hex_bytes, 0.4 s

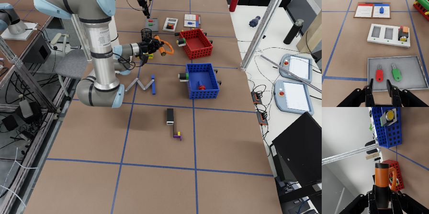R 14 809 1084, 90 13 42, -23 95 22, 35. L -105 957 1711, 34 94 -1, -4 0 -100, 42. Camera 1014, 1 82 58, 100 -1 0

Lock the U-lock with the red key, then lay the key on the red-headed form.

800800800800800800FFF7FE8028AA8087FC80485C
